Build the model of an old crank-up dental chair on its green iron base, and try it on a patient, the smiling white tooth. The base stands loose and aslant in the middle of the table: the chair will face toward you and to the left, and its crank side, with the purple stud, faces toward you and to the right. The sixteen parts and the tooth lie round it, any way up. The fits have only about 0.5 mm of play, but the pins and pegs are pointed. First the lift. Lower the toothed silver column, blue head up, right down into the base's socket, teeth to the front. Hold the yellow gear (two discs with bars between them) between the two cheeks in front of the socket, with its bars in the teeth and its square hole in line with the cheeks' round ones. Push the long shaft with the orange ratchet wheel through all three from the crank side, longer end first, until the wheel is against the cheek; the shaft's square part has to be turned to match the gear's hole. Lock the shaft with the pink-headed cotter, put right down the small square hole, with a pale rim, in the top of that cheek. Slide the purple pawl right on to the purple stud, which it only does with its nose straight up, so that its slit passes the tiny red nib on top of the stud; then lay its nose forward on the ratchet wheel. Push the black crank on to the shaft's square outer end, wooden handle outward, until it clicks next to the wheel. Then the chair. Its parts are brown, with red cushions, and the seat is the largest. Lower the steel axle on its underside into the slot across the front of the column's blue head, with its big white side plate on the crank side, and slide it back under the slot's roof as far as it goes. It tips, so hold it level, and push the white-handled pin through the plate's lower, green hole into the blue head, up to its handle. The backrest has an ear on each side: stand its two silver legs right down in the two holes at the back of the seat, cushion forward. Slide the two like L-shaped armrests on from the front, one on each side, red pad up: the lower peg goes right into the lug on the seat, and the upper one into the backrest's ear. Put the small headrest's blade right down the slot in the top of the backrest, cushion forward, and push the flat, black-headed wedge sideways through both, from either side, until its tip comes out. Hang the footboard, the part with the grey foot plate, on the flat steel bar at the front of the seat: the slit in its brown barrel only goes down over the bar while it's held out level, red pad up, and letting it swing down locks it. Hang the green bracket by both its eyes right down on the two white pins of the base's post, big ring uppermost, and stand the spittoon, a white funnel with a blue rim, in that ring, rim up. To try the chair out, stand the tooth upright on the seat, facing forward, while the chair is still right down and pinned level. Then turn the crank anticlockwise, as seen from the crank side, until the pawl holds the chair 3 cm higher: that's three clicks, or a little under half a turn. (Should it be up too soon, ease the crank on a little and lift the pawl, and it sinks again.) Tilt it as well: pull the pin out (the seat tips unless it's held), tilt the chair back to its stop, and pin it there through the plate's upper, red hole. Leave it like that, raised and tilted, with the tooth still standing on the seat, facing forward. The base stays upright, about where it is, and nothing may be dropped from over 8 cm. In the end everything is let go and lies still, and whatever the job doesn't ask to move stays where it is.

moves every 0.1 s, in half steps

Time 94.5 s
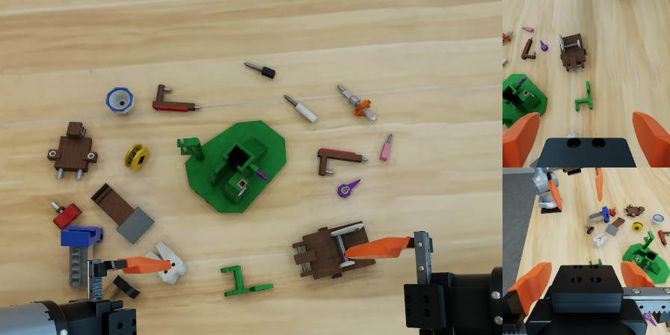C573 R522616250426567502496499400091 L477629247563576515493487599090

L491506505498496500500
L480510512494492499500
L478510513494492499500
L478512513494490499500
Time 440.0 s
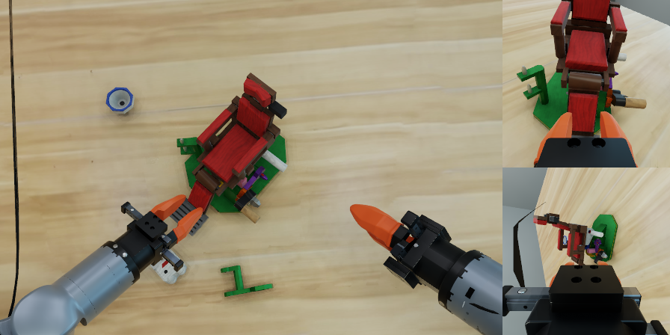C573 R531637276443559557444421525028 L476666285561543567422513562026

R494510497503488490494 L502474488491496491500
R496508499505492495500 L502476486495498491500
R496508498505492493500 L500476482493498491500
R495510495505490493500 L499476480491496493500
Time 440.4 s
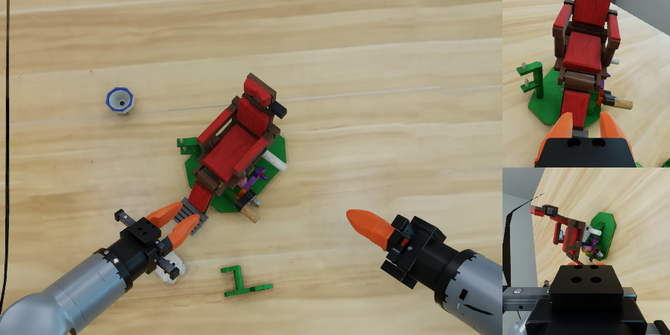C573 R530638275442560555438423518025 L476663281561544566422521558026

R492508497505490495500 L501470480491496493500
R496510498503490492500 L503470480491496491500
R496508498503492492500 L502472484493498491500
R496506499505492495500 L502474482493498493500
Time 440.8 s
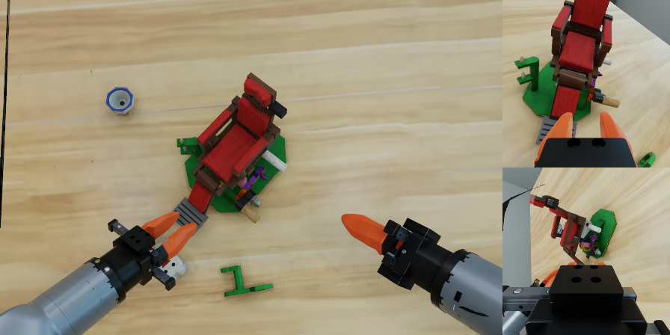C573 R529640274441561553434426511025 L476659277561546564421529554026

R494506497505492495500 L502474482493496493500
R496510498505492495500 L503472480493498493500
R495510495505492495500 L501472480493498495500
R497510496505492495500 L503470480493496493500
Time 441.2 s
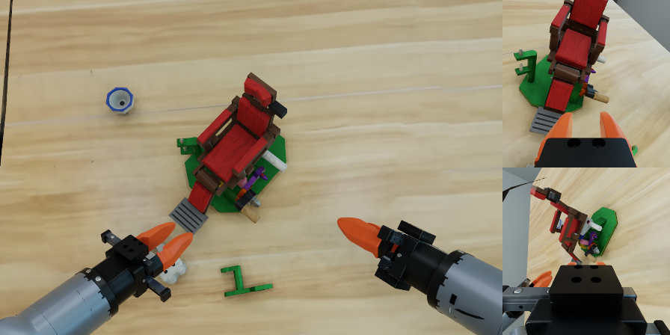C573 R528641274440561552431428504025 L475655273561549562421536550026

R495508495505490495500 L505470480493496493500
R494508497503492494500 L503474480495498493500
R494508497505492495500 L502472482493498493500
R494508497505492495500 L503476480491496495500
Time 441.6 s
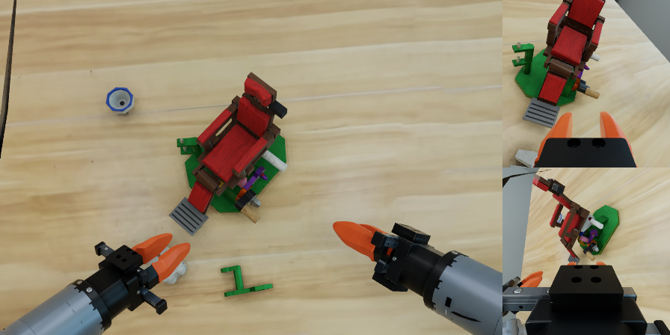C573 R527642273439562550428431497025 L475651268561551561421542545026

R495512495505490495500 L505470480491496493500
R493512495507490493500 L505474478491498493500
R495512495505490493500 L505472480491496493500
R493508495505490495500 L504476482491496493500
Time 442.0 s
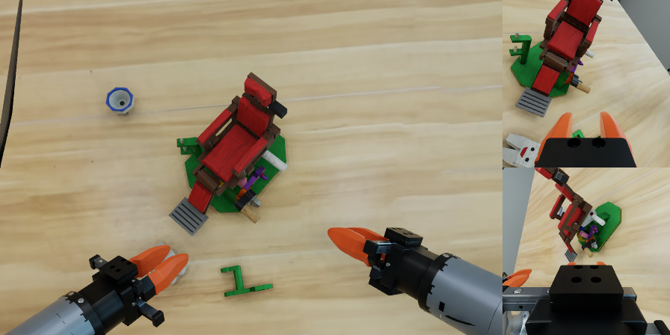C573 R526644272438562548425435488025 L475647264561553558421548539026

R493514495509486491500 L506474481487494490500
R489522491514478486500 L507476479481490490500
R491518491509484489500 L508480487487494490500
R489518491509484489500 L509488495493496493500
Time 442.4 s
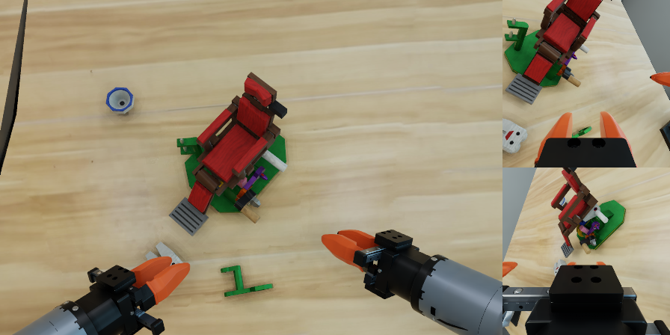C573 R524647271437563545423442473025 L477644261562556556423557529026

R485522488514478486500 L508496499491496495500
R489520491509484489500 L510498501495498495500
R489520491509482489500 L504498502
R485522488512478487500
